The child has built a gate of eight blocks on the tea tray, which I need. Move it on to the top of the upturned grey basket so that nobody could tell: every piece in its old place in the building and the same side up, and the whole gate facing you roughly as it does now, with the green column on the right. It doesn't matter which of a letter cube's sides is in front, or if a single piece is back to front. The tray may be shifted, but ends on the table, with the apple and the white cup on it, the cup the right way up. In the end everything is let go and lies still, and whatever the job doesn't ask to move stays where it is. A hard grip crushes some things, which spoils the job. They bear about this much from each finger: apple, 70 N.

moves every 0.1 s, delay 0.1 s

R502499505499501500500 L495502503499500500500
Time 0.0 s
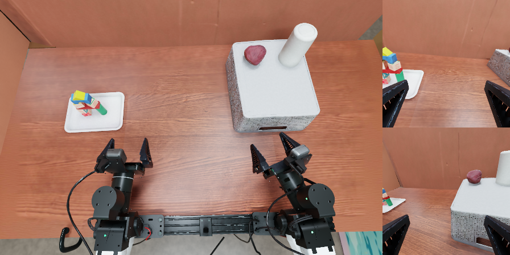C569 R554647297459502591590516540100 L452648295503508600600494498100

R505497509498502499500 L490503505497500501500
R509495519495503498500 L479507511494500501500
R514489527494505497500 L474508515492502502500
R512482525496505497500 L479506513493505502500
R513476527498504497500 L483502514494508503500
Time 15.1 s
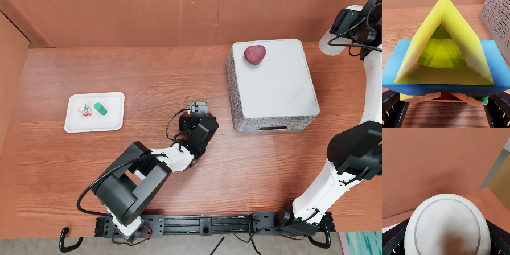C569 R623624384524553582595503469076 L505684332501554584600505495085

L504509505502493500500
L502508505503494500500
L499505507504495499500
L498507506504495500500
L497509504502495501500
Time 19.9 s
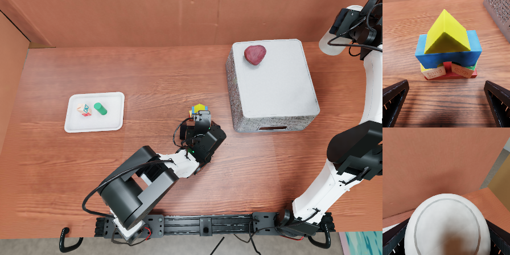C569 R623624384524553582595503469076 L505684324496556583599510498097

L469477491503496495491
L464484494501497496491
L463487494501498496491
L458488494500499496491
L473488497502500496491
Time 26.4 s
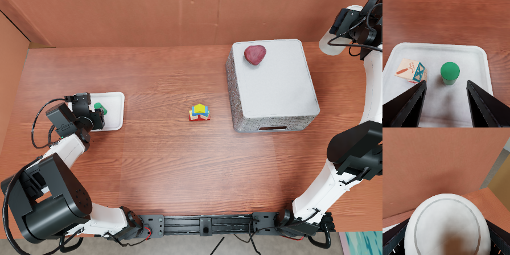C569 R623624384524553582595503469076 L405680336490566574599504509052

L500525516497499499500
L500522512497499499500
L500520510496499499500
L501518505496499499500
L501515502496499499500
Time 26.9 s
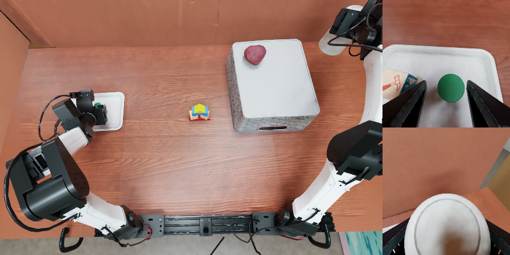C569 R623624384524553582595503469076 L404683341491566574599504509052

L502514501496499499492
L502514501497499500492
L502515500496499499484
L502516500496499499484
L502514499496499499484
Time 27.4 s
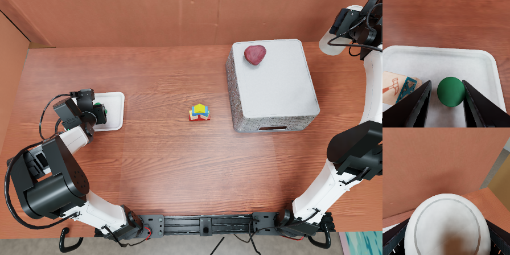C569 R623624384524553582595503469076 L405685341490567573599504510031

L501508499498499500484
L501505499498500500486
L501505498498500500487
L501505498499500499492
L501505498499500499492
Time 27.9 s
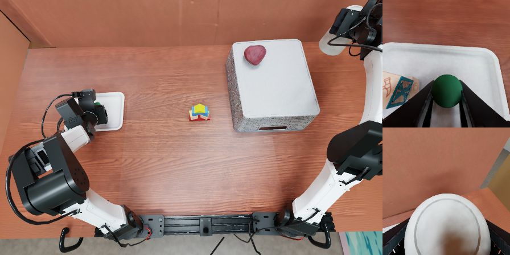C569 R623624384524553582595503469076 L405686342490568573599504510028

L501499499500500500492
L500494501
L502485501501500501490
L504475502
L508467501
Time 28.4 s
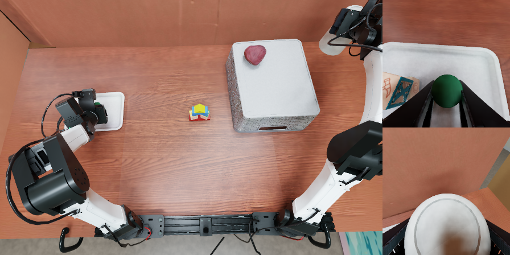C569 R623624384524553582595503469076 L405686342490570571599504510028

L510460501503500501490
L507458503505500502490
L502459505506500502490
L498464507507499502490
L497470507507499502490
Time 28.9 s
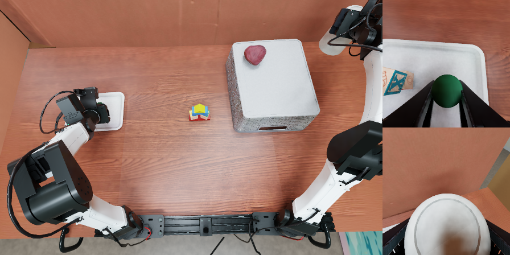C569 R623624384524553582595503469076 L409682340492573568599502510028

L498472506507500503490
L498472506507500503490
L498472506507500503490
L498477505506500502490
L498486504504500501490
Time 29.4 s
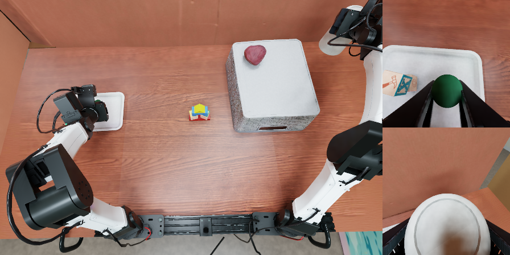C569 R623624384524553582595503469076 L409676341490570571599504511028

L499495502
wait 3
L506497501500501500490
L511496500500502500490
L525492500500505500490
L536491497500507500490
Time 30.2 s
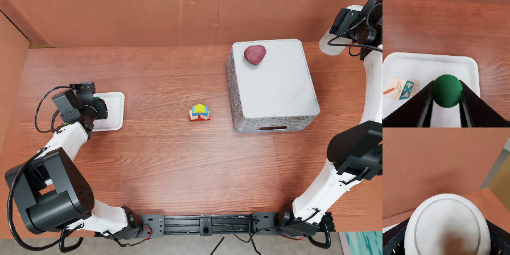C569 R623624384524553582595503469076 L411673342491568573600504509028

L533496495499506499490
L535502491497505499490
L538508488494505498490
L544508487494506499490
L531507488495504499490
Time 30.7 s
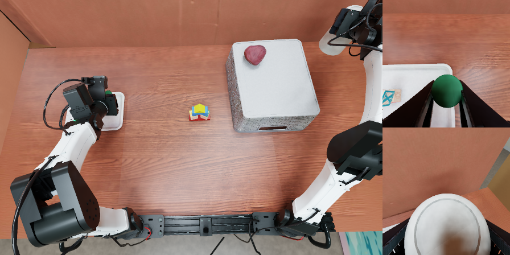C569 R623624384524553582595503469076 L427666343499566575600504497028

L529507488495503500490
L532508488495504500490
L539507487495505500490
L529509488495504500490
L527509488495503500490
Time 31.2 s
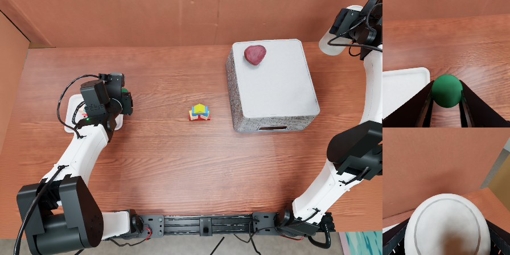C569 R623624384524553582595503469076 L442661343507565576599504488028

L531509488494503500490
L538506488494505501490
L528506490496503501490
L526503493497503501490
L528501494497503501490
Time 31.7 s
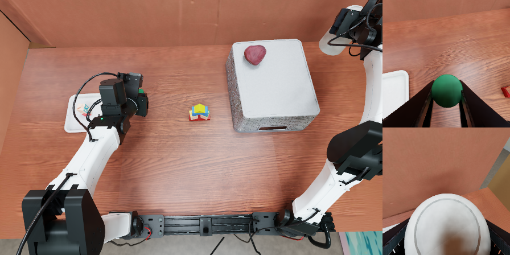C569 R623624384524553582595503469076 L456660341513567574598503480028

L536499494497505501490
L526497497498503501490
L525493499500503501490
L528492499500503502490
L537492498499504502490
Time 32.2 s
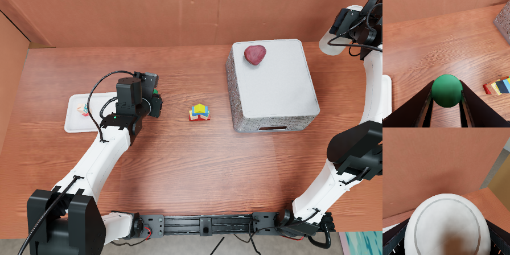C569 R623624384524553582595503469076 L470658339519568571596503472028

L527494499499503501490
L525496499499502501490
L528499498498503502490
L535499498498504502490
L526502500498503502490
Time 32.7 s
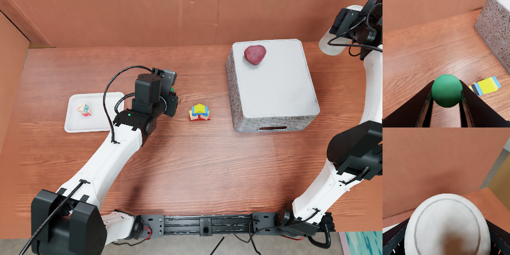C569 R623624384524553582595503469076 L485652338526566570593503463028

L525507501496503503490
L529510500495503503490
L538509500496505503490
L528509500496503503490
L526510500496503503490
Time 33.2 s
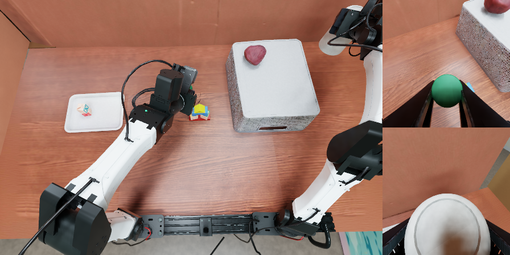C569 R623624384524553582595503469076 L500648337533566568589503454028

L529510501496503504490
L537509501497505503490
L528511500497504503490
L527512500497503504490
L530512501496504504490
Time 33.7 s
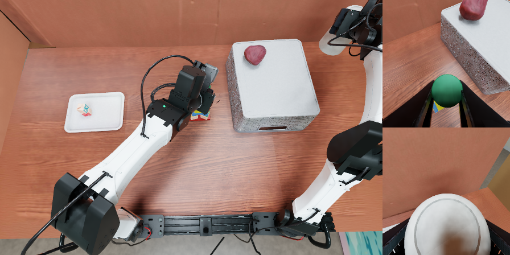C569 R623624384524553582595503469076 L512645336538566565585503448028

L539511501497505504490
L528513501497504504490
L528514500497504504490
L531514501497504504490
L539513501497505504490
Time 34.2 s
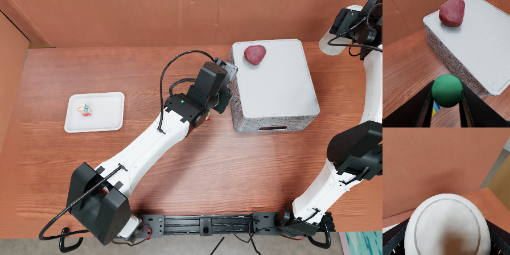C569 R623624384524553582595503469076 L527643336543565562580503441028

L530516500497504504490
L529516501497504504490
L532515501497504505490
L540514501497506504490
L531517500497505504490
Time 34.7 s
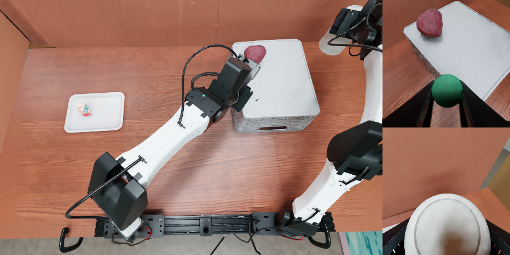C569 R623624384524553582595503469076 L542641335549566558575503434028

L530518500497505504490
L533517500497505505490
L541516501498507504490
L533518499498506504490
L532523500498506505490
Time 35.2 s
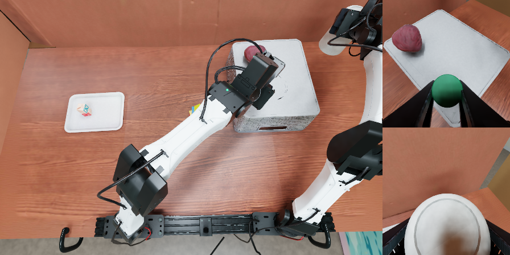C569 R623624384524553582595503469076 L557639335553565554570503428028

L533525501497506505490
L531525502498506505490
L526534502497505505490
L520538504497504505490
L515539505497503505490
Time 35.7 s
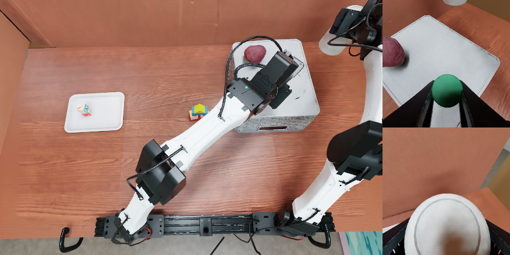C569 R623624384524553582595503469076 L567640336556565552566503425028

L512540504497502506490
L510537503498502505490
L508534502498502505490
L507533503499502504490
L505531502498502505490
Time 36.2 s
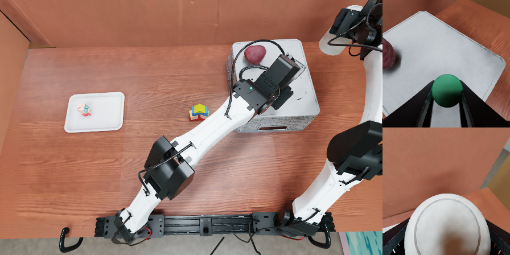C569 R623624384524553582595503469076 L570645338556565551566503425028

L503534501498502505490
L502537500497502506490
L502539499497502506490
L501543498496502507490
L500544498496502507490
